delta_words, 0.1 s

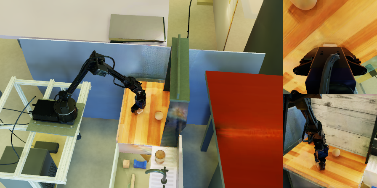R -12 1203 864, 0 100 0, -70 1 -72, 49. Camera 1310, 0 78 63, 100 0 0

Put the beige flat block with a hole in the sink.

R down 3 tipright 2 close 1
